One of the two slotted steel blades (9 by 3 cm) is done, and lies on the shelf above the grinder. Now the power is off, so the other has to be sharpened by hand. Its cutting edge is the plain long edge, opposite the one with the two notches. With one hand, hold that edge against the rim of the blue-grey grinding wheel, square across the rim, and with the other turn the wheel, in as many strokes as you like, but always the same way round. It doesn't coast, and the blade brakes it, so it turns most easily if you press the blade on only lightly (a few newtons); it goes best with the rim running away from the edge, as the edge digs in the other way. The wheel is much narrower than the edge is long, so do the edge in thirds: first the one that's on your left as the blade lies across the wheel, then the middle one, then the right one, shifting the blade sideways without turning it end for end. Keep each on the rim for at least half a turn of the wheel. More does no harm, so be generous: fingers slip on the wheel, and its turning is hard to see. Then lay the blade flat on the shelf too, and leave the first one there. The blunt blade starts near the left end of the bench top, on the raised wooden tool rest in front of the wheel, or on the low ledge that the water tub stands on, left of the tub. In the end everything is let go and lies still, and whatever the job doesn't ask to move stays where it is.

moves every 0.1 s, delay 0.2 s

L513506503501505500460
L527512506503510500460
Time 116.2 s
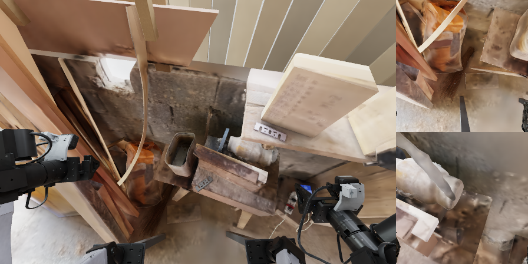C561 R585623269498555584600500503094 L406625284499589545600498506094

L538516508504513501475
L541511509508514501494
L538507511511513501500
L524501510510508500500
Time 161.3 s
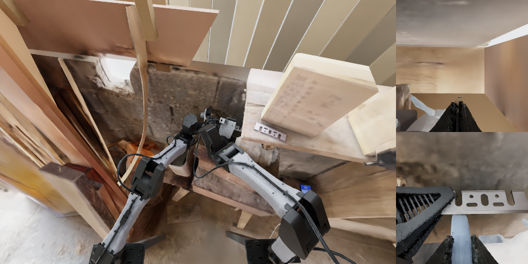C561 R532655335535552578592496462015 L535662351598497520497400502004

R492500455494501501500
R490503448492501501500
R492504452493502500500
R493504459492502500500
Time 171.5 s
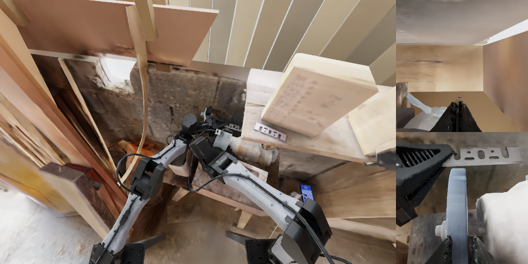C561 R527658321536556575591496459020 L535660350598496519496400501004

R499481528503499501500 L499504502
R504490538504498498500 L499504501
R510497544504498497500 L499504501
R506496534504497498500 L499504501
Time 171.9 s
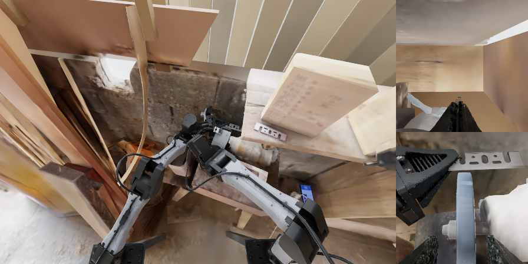C561 R526655324536556574591496459038 L535660350598496519496400501004

R507494526505496500500 L499504501
R511492519505495501500 L499504501
R508493514504495502475 L499504501
R506493508503496501475 L499504501
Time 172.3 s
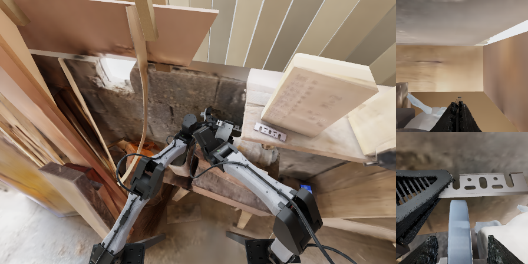C561 R531658332539554575590493457038 L535660350598496519496400501004

R499486505504496503486 L499504501
R501485503504497501500 L499504501
R501485503504497501500 L499504501
R501485503504497501500 L499503501
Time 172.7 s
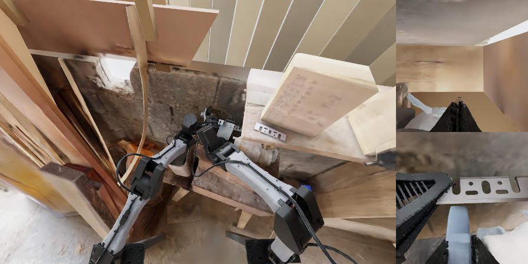C561 R532660334538554575591494459016 L535661350598496519496400501004

R498484488502498502500 L499503501
R496482473500498502500 L499503501
R495482468 L499503501
R494485457497501501500 L499504501
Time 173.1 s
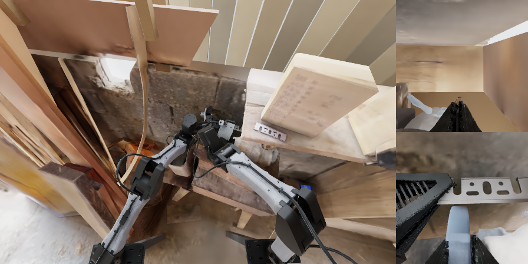C561 R532660334536554576592495460016 L535661350598496519496400501004

R491489450496502500500 L499504501
R493491453496502500500 L499503501
R493491458496502500500 L500503501
R493493464495502500500 L500504501
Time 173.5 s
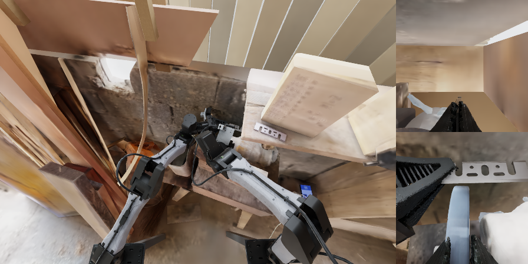C561 R529658327533556576592498462015 L535661350598496519496400501004

R495490479496502499524 L500504500
R495486491498502499524 L500503500
R499482511502502499513 L500503500
R502483525504503498500 L500503500
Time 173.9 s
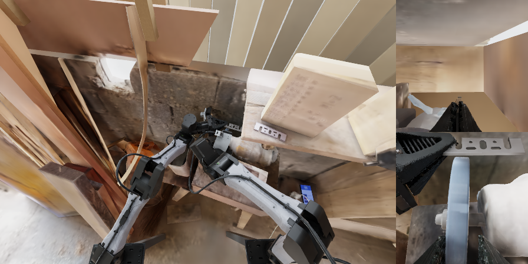C561 R526658320533559574593496463032 L535661350598496519496400501004

R508493535504503496500 L500503500
R511503543504502495500 L500503500
R507509532503501495500 L500503500
R510510523502500496500 L500503500
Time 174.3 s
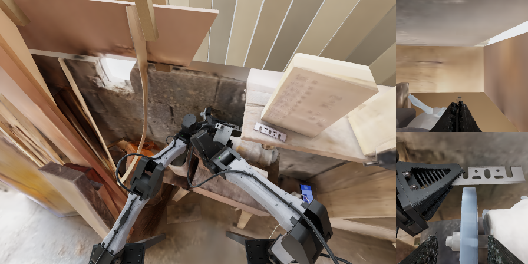C561 R527652327533555576592499461038 L535661350598496519496400501004

R513509515502499498500 L500503500
R511510510501500499475 L500503500
R507510505500500499475 L500503500
R499502503501499501487 L500503500
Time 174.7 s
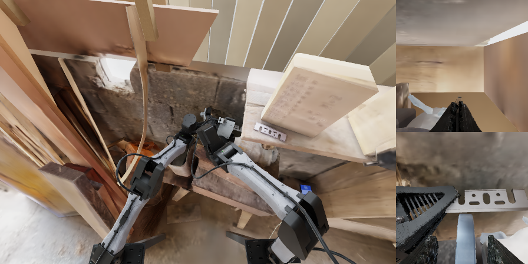C561 R532655334536552578592496461033 L535661350598496519496400501004

L500503500
L500502500
L500502500
R498500485499501501500 L493503503
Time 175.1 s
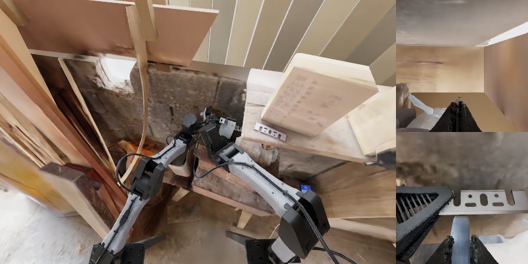C561 R532656335535552578592496462015 L535661350598497519496400501004

R495498470497501502500 L486502505
R495497465496501502500 L484503506
R493499455494501501500 L481503506
R490503448492502500500 L478504507
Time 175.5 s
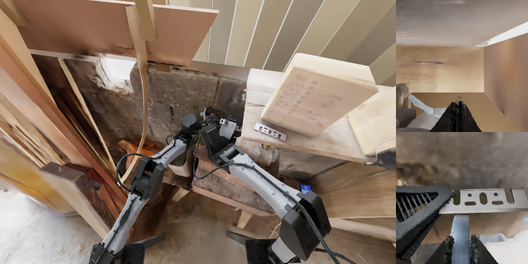C561 R532655334534552579592498461015 L534661351598496519496400501004

R492504452492502500500 L481503506
R494503460492502499500 L488498502
R494501466493502500500 L495494498502503499496
R495497481495502500524 L499491497503502499496
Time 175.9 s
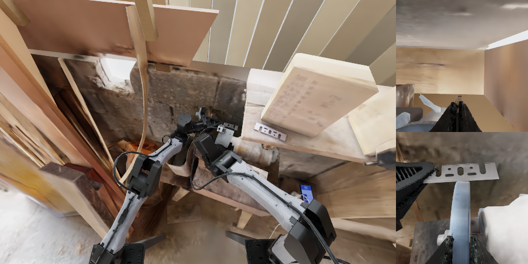C561 R528656324533555577592498462015 L528664354598498521497400504004

R496493494496502499524 L503490496503502499496
R499487512500502499513 L503489496503502498496
R499486526502501498500 L503489496503502498496
R505499535502501496500 L503489496504502498496
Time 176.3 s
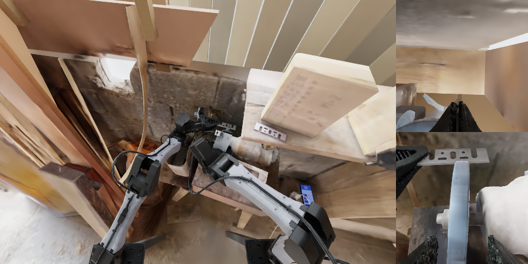C561 R526655320533557575592497462038 L527665354598498521497400505004

R510508543501501495500 L503489496504502498496
R508509538502500495500 L503489496504502498496
R510509529502499497500 L503489496504502498496
R512509521502497499500 L503489496504502498496
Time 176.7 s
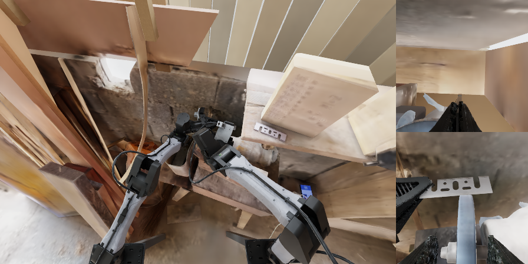C561 R529654330536554576591497459038 L527665354598499521497400505004

R508509513501497499475 L502489496504502498496
R504510506499498499475 L502489496504502498496
R496502503500498501487 L502489496503502498496
R500502500 L502490497503502498496
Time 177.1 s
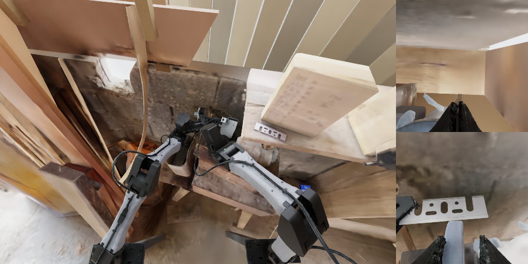C561 R534656336536552578592496460021 L527665354598499521497400505004

R500502500 L502490497503502499496
L502490497503501499496
R497499485498500499500 L502491497503501499496
R494497471497500500500 L502491497503501499496
R493495459495500500500 L502491497503501499496
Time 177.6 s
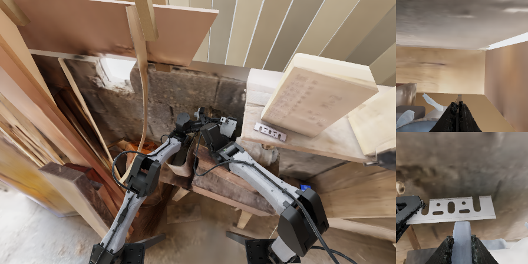C561 R533656337535552578592497461015 L527664354598498520497400504004

R491498449494501501500 L502494498
R488502443492501501500
R492504450492502501500 L501504503497498501496
R493503459492502501500 L500508505496497502496
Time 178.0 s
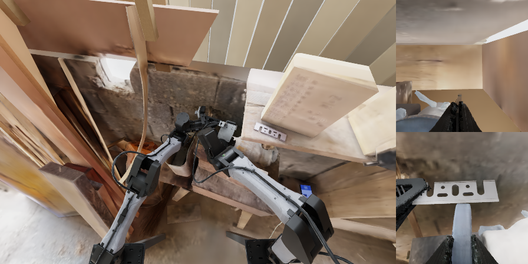C561 R530655330533553578592498462015 L527661352598495517495400499004

R493500466493502501500 L498510507496496502496
R495497481495502500524 L497510507496496502496
R496492494496501500524 L497510508496496502496
R499486513500501500513 L496510508496496502496
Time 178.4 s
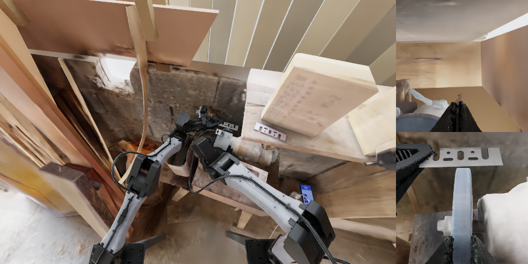C561 R527657321534556575592497461020 L529659351599494516495400498004

R499486526502501499500 L496509507496497502496
R505497535502501497500 L496508506497497501496
R509506542502500496500 L496506505498498501496
R508508538502499496500 L496504504
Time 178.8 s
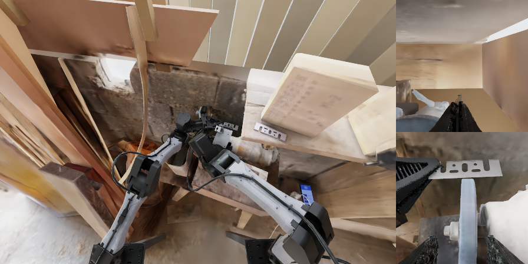C561 R526652324533555576592498461038 L529661352598496517496400500004

R510508529502498498500 L497503503
R512508521502498500500 L497502503
R507508513501497501475 L497502502
R502510506499497501475 L497501502
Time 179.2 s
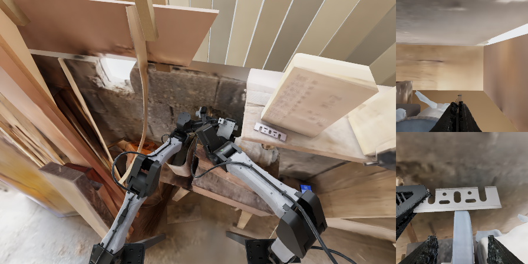C561 R532654334537552577591495459038 L529661353598497518496400502004

R495504503500497501486 L498501501
R500503499
R500503499
R500503499
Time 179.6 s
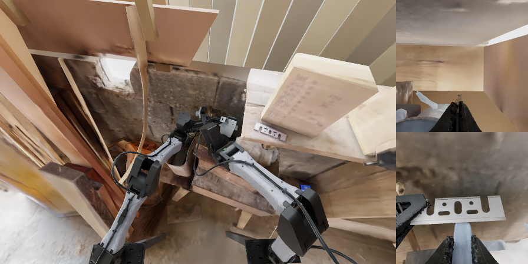C561 R533656337535552578592497461015 L529662353598497518497400502004

R497501485498500501500
R494498470496500501500
R493496458495500502500
R489498447493501502500
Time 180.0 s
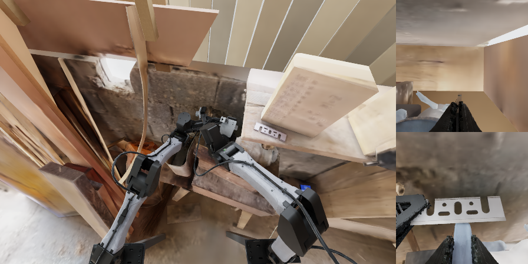C561 R533656337535551579592497461015 L528662353598497519497400502004

R487502440491501501500
R490505448491501500500 L501502499
R493504458492502500500 L501502500
R494501466493502501500 L501502500
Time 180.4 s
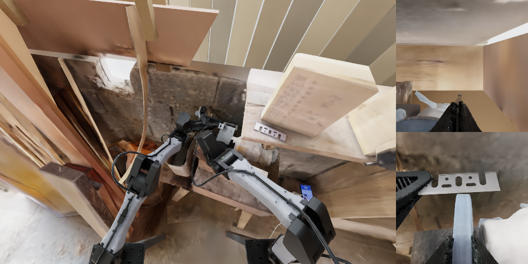C561 R529655327533553578592499462015 L528661353598496518496400501004

R495497480494502500524 L500503501
R496493492495501500524 L500503501
R498487512499501500513 L500503501
R498485526502501500500 L501502501
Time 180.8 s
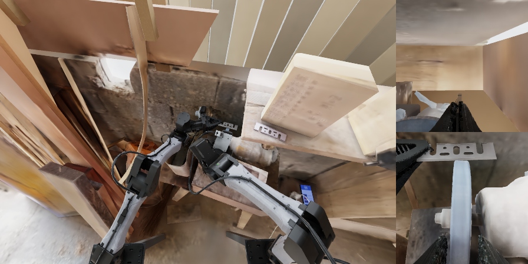C561 R527657320534557575592495462032 L528661353598496518496400501004

R503495533502501498500 L501502501
R505503534501500497500 L500502501
R504504531502499498500
R500500528502498499500
